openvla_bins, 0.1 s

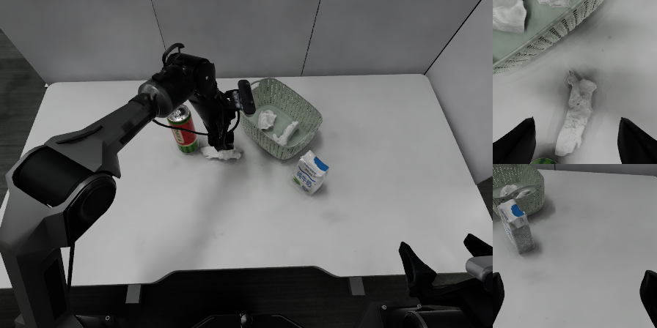R 298 129 447, -8 -55 83, 99 -10 3, 99. L -45 -71 676, 21 37 91, 12 91 -40, 58. Camera 678, 0 -47 -88

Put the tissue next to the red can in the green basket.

128 128 128 128 128 128 255 126 129 129 128 128 130 150
